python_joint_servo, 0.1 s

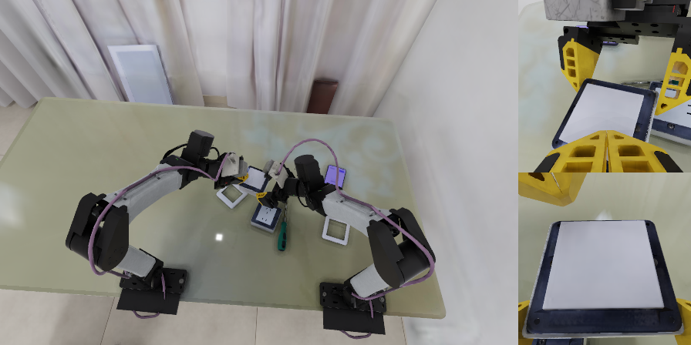R joints 32 93 49 7 -32 -23, 308 -12 118, 28 81 -52, 95 -32 0, 86. L joints -22 88 58 -17 46 51, 306 55 168, 16 -84 -51, -98 -7 -20, 0. Camera -104 -5 914, 50 2 -87, 8 -100 3
right.servo_j([0.566, 1.625, 0.852, 0.115, -0.567, -0.394])
right.gripper.move(0.086)
left.servo_j([-0.391, 1.528, 1.004, -0.295, 0.799, 0.892])
left.gripper.move(0.000)

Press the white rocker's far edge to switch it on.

right.gripper.move(0.045)
left.servo_j([-0.392, 1.577, 0.908, -0.159, 0.797, 0.893])
